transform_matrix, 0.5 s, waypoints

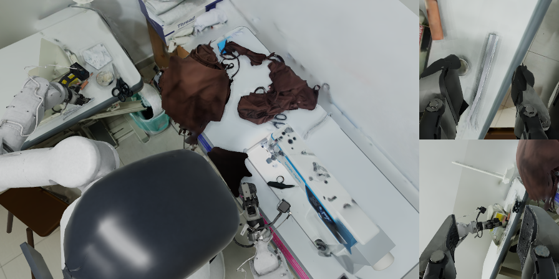R 339 12 182, 36 92 16, 30 5 -95, 58. L 36 707 68, 36 26 -89, 31 -94 -15, 45. Camera 128 -78 1167, 20 28 -94, 82 -58 0
right matrix: 0.882 0.301 0.362 0.339 -0.394 0.052 0.918 0.012 0.258 -0.952 0.164 0.182; gripper: 0.058
left matrix: 0.877 0.314 0.362 0.036 0.227 -0.938 0.264 0.707 0.423 -0.149 -0.894 0.068; gripper: 0.045

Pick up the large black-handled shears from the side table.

right matrix: 0.882 0.301 0.362 0.339 -0.395 0.052 0.917 0.012 0.257 -0.952 0.164 0.182; gripper: 0.059
left matrix: 0.533 0.816 0.226 0.134 0.723 -0.577 0.379 0.676 0.439 -0.038 -0.898 0.073; gripper: 0.083
